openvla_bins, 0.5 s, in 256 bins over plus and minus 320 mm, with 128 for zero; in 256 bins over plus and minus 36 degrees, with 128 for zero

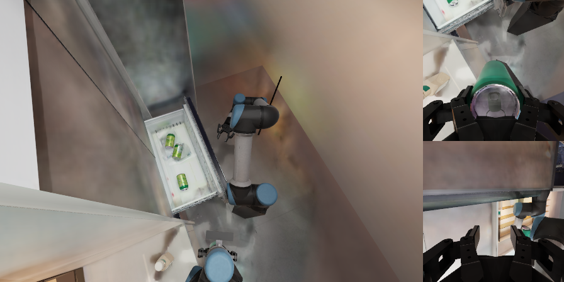R 73 -18 1371, -44 83 -34, 90 41 -17, 45. L 21 430 784, 0 38 93, 100 8 -3, 59. Camera 1546, 0 -38 -92

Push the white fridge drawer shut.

123 134 137 129 128 128 0 134 128 128 128 130 131 56
